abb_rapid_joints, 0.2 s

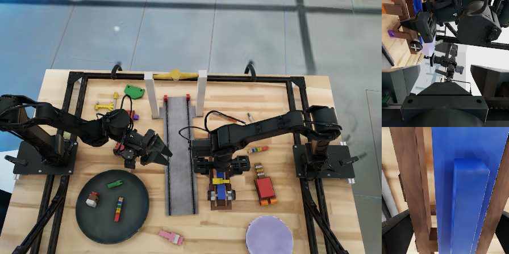R joints 2 108 74 -55 -14 89, -61 -118 60, -26 -1 -97, 2 -100 0, 68. L joints 15 89 27 54 35 89, -40 58 184, -45 -89 -11, 5 -15 99, 79. Camera -307 -1 1037, 40 -1 -92, 1 -100 2
T_ROB_R: MoveAbsJ [2.5,108.4,74.1,-54.6,-14.3,89.4], vmax, fine, tool0;
T_ROB_R: g_MoveTo 67.9;
T_ROB_L: MoveAbsJ [14.7,88.7,26.9,54.0,34.5,89.0], vmax, fine, tool0;
T_ROB_L: g_MoveTo 79.0;

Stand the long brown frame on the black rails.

T_ROB_R: g_MoveTo 27.1;
T_ROB_L: MoveAbsJ [16.6,87.9,27.8,51.2,37.6,92.1], vmax, fine, tool0;
